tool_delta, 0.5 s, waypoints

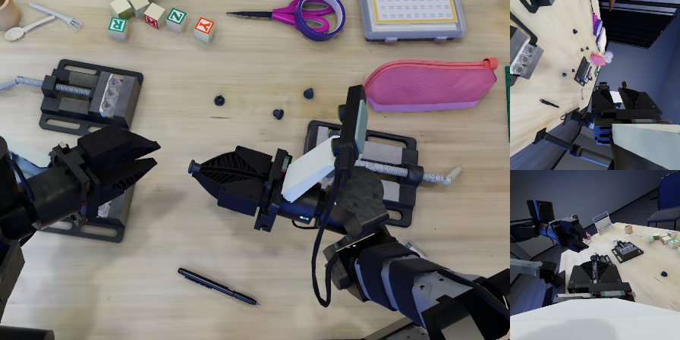R -22 662 236, -96 -1 28, 26 40 88, 8. L -94 630 245, 74 35 58, 20 -93 30, 32. Camera 859, 7 94 34, 100 -7 0

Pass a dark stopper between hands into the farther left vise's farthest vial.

R515487507507508496492 L483493514498492496499
